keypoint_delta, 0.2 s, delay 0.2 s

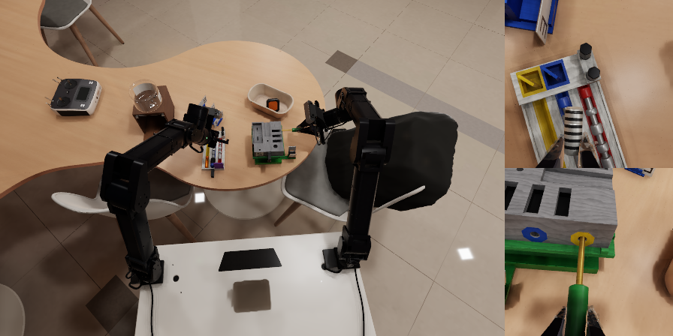R 167 850 612, -84 54 2, -3 -8 100, 14. L -158 854 573, 19 86 48, 95 -4 -32, 11. Camera 927, -1 88 47, 100 1 0

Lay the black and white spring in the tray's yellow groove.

R500500500499499514500501486 L495511478476500514482501500
